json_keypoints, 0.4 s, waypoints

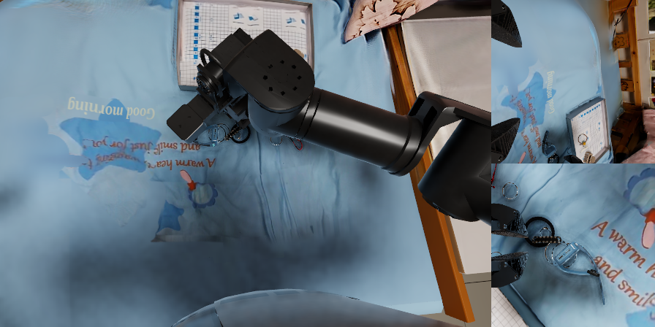R 416 1 85, 9 -7 -99, 75 66 2, 19. L 268 431 280, 75 -35 -57, -40 -92 4, 92. Camera 157 41 680, 24 -9 -97, -7 -99 8
{"right": {"points": [404.8, 9.1, 204.4, 401.0, -12.2, 84.7, 430.5, 13.7, 85.6]}, "left": {"points": [178.4, 473.0, 348.0, 245.5, 379.4, 282.5, 290.4, 482.4, 277.9]}}

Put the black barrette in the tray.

{"right": {"points": [394.0, 13.8, 202.3, 385.6, -6.5, 82.8, 415.2, 17.6, 82.7]}}
